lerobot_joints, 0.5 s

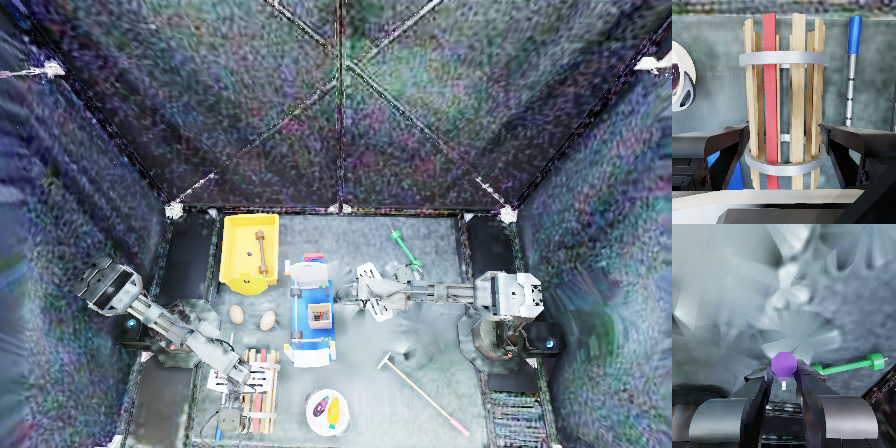R joints -6 11 -1 -14 93 156, 87 -112 165, 21 -26 -94, 93 35 11, 16. L joints -29 -15 30 -7 68 63, -157 224 150, -16 -2 -99, 1 100 -2, 61. Camera -225 -6 1236, 45 2 -89, 2 -100 -1
{"right_j1.pos": -6.4, "right_j2.pos": 10.9, "right_j3.pos": -0.5, "right_j4.pos": -13.6, "right_j5.pos": 93.4, "right_j6.pos": 156.1, "right_grip.pos": 24, "left_j1.pos": -29.5, "left_j2.pos": -14.5, "left_j3.pos": 30.4, "left_j4.pos": -7.4, "left_j5.pos": 68.1, "left_j6.pos": 63.1, "left_grip.pos": 94}

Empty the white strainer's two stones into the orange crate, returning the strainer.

{"right_j1.pos": -5.3, "right_j2.pos": 14.8, "right_j3.pos": 7.3, "right_j4.pos": -19.7, "right_j5.pos": 96.8, "right_j6.pos": 154.6, "right_grip.pos": 0, "left_j1.pos": -29.5, "left_j2.pos": -14.5, "left_j3.pos": 30.4, "left_j4.pos": -7.4, "left_j5.pos": 68.1, "left_j6.pos": 63.1, "left_grip.pos": 95}
